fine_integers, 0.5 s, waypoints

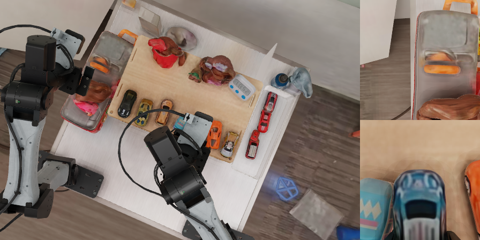R 223 -49 289, 50 3 -86, 3 -100 -2, 29. L 274 273 313, 46 -2 -89, -2 -100 1, 97. Camera 181 -43 1567, 5 2 -100, 38 -93 0
22330,-4936,28904,-30085,-347,-8150,2867,27392,27250,31289,30359,-185,7453,9726

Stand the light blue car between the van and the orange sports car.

23001,-5634,27234,-31058,-309,-8097,0,27475,27201,31302,30272,-132,7576,9795
